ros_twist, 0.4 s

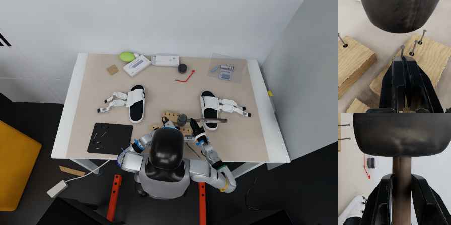R 287 -109 127, 85 53 8, -6 -5 100, 20. L 268 -42 47, 53 -76 -38, -82 -57 0, 1. Camera -175 -16 1037, 48 3 -88, 10 -99 2

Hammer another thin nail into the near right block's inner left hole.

right_twist: {linear: {x: 0.000, y: 0.000, z: 0.001}, angular: {x: 0.00, y: 0.00, z: 0.00}}
right_gripper: {position: 0.000}
left_twist: {linear: {x: 0.000, y: 0.000, z: -0.001}, angular: {x: 0.00, y: 0.00, z: 0.00}}
left_gripper: {position: 0.000}
